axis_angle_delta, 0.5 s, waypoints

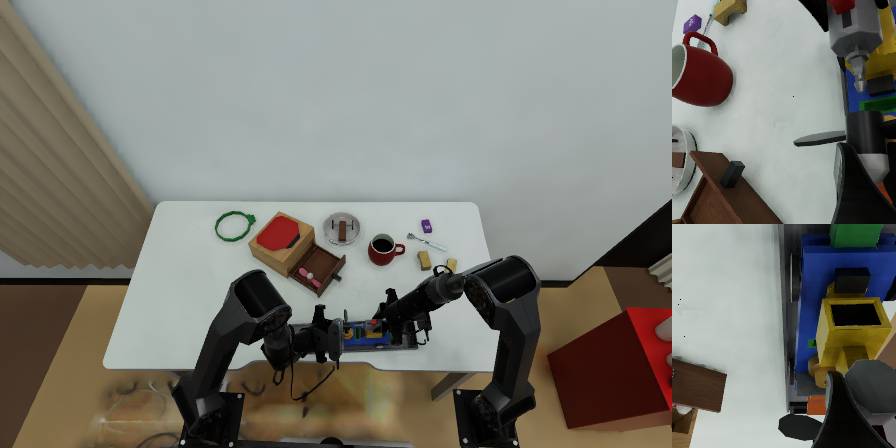R 218 -85 107, -1 49 -87, -100 -3 0, 28. L 213 21 108, 46 -63 -62, -81 -2 -59, 18. Camera -110 18 1065, 57 1 -82, 0 -100 -1

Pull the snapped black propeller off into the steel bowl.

right position: 0.2 0.0 0.1; rotation: 0.83 -0.29 -0.49 0.5; gripper: 0.0
left position: 1.4 0.1 2.6; rotation: 0.98 -0.16 0.14 1.8; gripper: 0.0
